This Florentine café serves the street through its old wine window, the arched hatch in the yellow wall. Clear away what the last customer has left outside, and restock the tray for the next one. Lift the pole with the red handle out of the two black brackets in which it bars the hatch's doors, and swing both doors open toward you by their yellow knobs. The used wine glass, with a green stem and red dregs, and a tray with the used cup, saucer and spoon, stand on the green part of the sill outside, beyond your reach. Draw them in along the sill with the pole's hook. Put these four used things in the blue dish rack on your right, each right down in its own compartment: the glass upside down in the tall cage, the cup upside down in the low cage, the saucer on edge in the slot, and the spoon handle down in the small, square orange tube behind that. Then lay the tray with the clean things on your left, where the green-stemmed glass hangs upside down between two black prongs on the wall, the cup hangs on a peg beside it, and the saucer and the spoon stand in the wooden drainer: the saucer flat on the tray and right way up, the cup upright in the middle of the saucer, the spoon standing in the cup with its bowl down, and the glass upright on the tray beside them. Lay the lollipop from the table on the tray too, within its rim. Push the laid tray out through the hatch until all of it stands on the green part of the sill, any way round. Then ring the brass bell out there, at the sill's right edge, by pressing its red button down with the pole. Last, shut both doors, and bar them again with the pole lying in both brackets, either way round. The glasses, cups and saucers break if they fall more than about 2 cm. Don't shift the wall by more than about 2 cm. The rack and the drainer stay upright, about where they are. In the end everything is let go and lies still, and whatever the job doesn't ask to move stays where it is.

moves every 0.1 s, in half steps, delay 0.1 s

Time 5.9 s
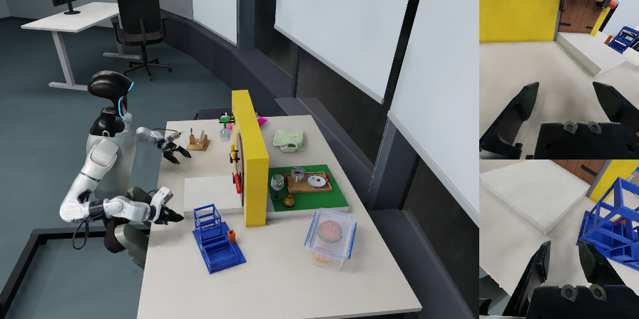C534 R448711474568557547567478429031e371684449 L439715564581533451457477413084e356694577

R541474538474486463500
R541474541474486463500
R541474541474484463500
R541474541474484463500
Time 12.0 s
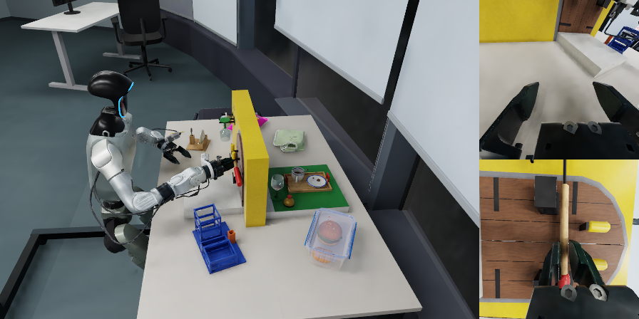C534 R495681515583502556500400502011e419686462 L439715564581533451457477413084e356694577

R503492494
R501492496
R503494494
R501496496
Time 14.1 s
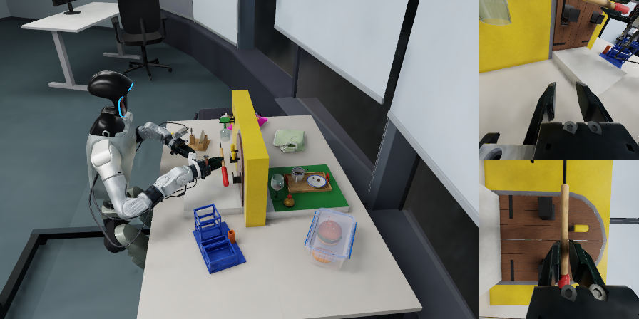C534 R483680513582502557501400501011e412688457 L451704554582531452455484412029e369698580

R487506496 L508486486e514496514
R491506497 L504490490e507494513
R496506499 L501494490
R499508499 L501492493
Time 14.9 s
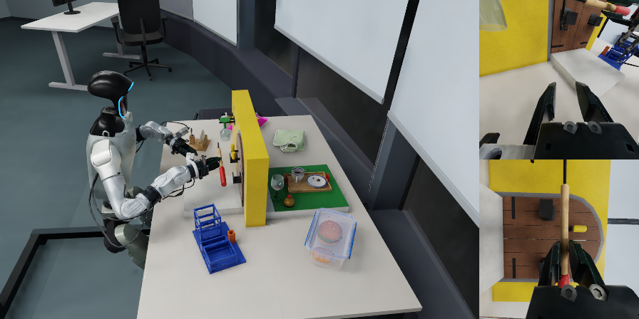C534 R482680513583502556501400502011e410689456 L452703553582531451454484413029e371698581

R497506500 L500496497
R499504501
hold
hold
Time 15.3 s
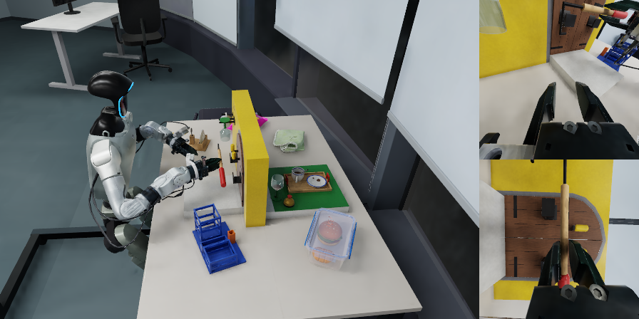C534 R482680513583502556501400502011e411688456 L452702553582530451454484413029e371698581

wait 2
Re511478486
Re522452472
Re531432466
R499508499504502504490e531430474
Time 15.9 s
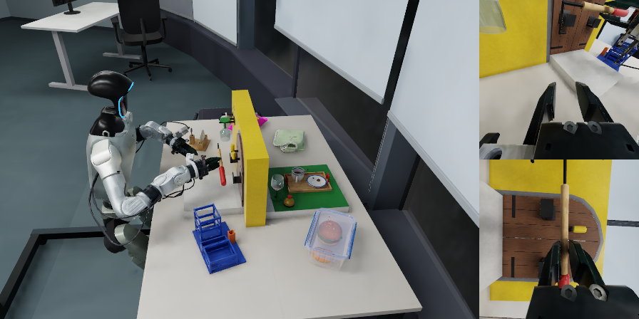C534 R482679514582501557500400503011e413682453 L452702553582530451454484413029e371698581

R500510494e532424479
R503508489e535416484
R506510483497506503490e535410490
R507512479496508501490e535408498
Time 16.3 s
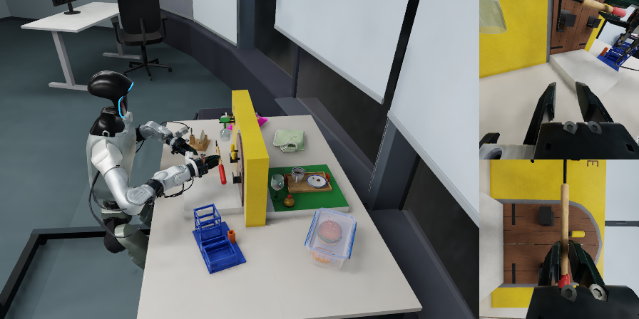C534 R481679516581501559501400500011e419671452 L452702553582530451454484413029e371698581

R507512476494508503490e533408507
R508510474496510501490e533408515
R510508473496510501490e530408524
R510506473496510499490e527414529
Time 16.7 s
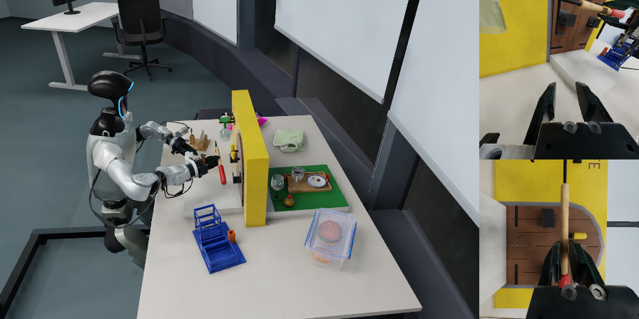C534 R481680516581502559502400500011e425659453 L452702553582530451454484413029e371698581

R510502470496510499490
R510498476497508497490
R511482483499506493490
R511474494500502492490
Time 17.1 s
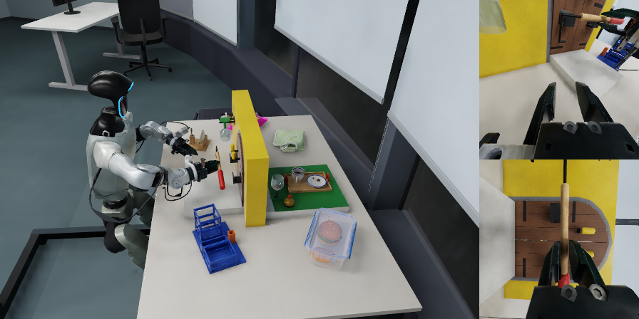C534 R481684513582506556505400502011e427653455 L452702553582530451454484413029e371698581

R507476499500500492490
R504482501
R503486503
R503490503
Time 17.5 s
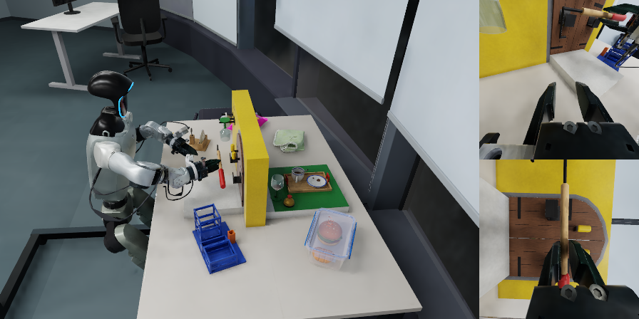C534 R481681513583503556502400502011e427651456 L452702553582530451454484413029e371698581

R500494503
R500496503
hold
R489510503497498511490 L520482486501500496500
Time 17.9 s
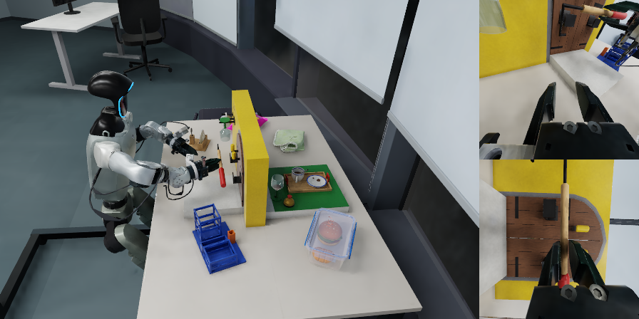C534 R482681513583503556502400503011e427650456 L452702553582530451454484413029e373698581

R477524503495496520490 L538462470503500494500
R467534502493494527490 L548452457504502493500
R469538503493494530490 L545458454503504497500
R470536504495494531490 L543460456504502499500
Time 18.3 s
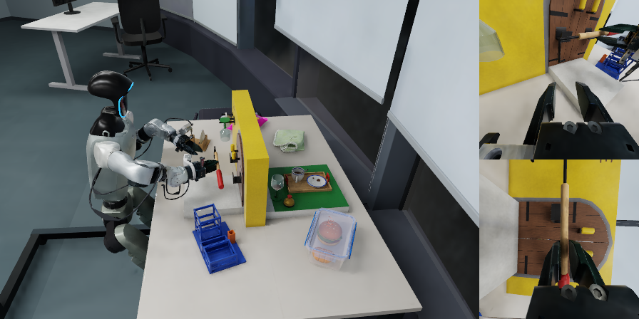C534 R478685513580515558514401506011e426649455 L460693547583526450452488413029e385699580

R472536506495494531490 L545462457504502499500
R473536504495494531490 L546464459506502500500e588484485
R473534504493494533490 L548464460506502500500e585476485
R472534506496496533490 L548462457504502499500
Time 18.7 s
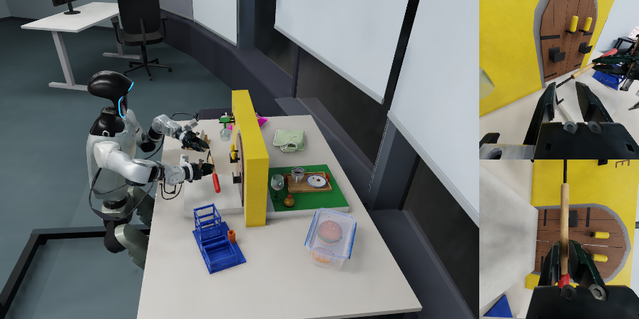C534 R474690514574530560530405510011e425647454 L468684539583524450450493414029e401698577

R470532504496496533490 L548462457504502499500
R469532506497498534490 L551460457506502497500
R470526504496498533490 L552460459506500497500
R470524507497498534490 L553460460506500497500
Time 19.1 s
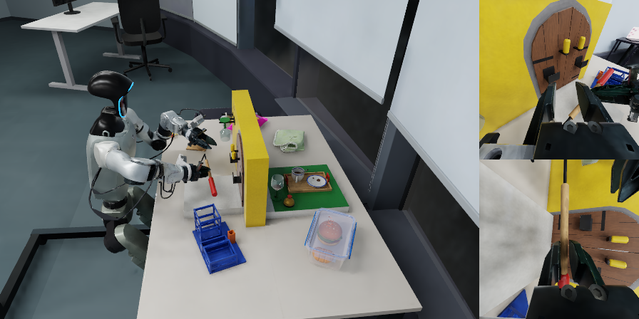C534 R469695515567545560547413513011e425646454 L476676531582522448447496415029e413692573

R470520507499500533490 L556456463506498497500e555452481
R470520507499500533490 L558454464506498494500e551448483
R466522509499504538490 L538472476
R462522510499506541490 L518488487
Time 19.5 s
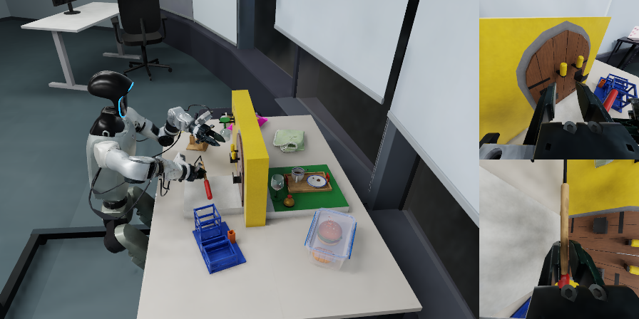C534 R465698515558557559562423514011e425645455 L484669524582522448447499415029e421686570

R456522516498508545490 L508494500
R451524519496510547490 L508490500
R442526522493510547490 L508490500
R435528520491510547490 L507490501
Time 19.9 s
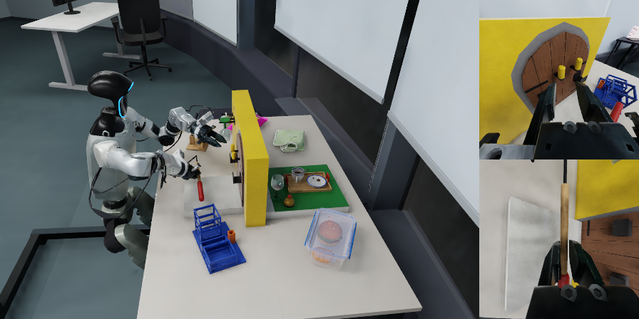C534 R457701519544571555580441511011e427643458 L485669524583522448447500415029e422685569

R427532520491510547490 L506490500
R421534520491510547490 L503492500
R444524512493506533490 L503496500
R441522512496506533490
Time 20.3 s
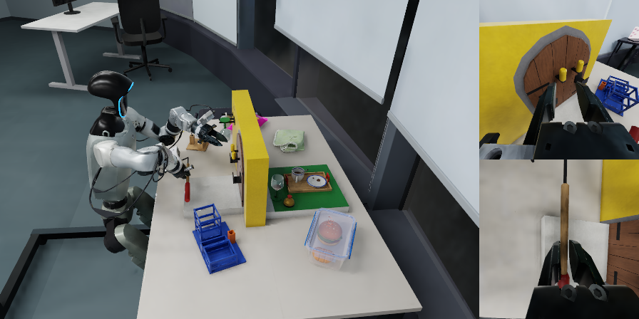C534 R445706522527583549593464510011e431643463 L485668524583521449448500415029e423684569

R434524513496506535490
R444522512497504531490
R446530509497504528490
R451538507499506527490
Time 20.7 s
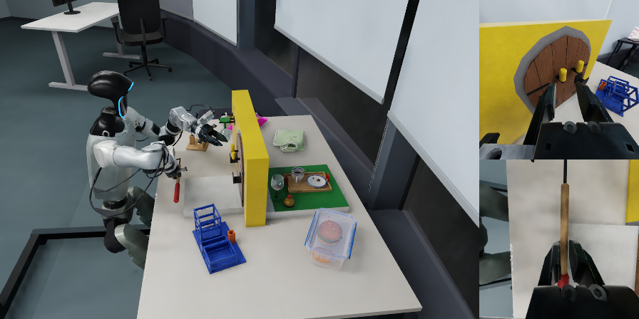C534 R437709524515587547597479508011e433645466 L485668524583521449448500415029e423684569

R453536510500504525490
R472536506500504517490 Le500494508
R484538502500502508490 Le500494508
R492538500
